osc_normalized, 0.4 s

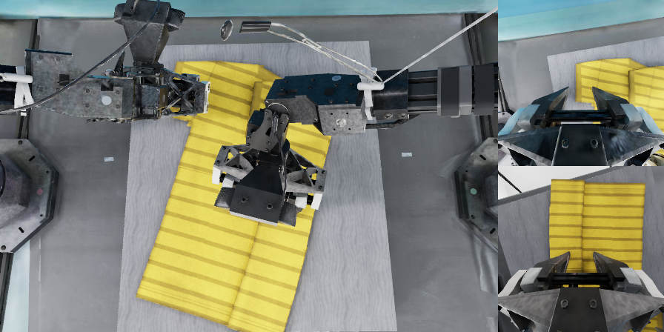R -48 -12 124, -46 11 -88, 25 97 -1, 51. L 147 133 138, 49 -9 -87, -15 -99 2, 51. Camera -176 -11 790, 29 3 -96, 1 -100 -2

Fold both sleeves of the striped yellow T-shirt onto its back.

[-0.004, 0.001, -0.054, 0.000, 0.000, 0.000, -0.49, 0.000, 0.004, -0.053, -0.001, 0.005, -0.001, -0.49]
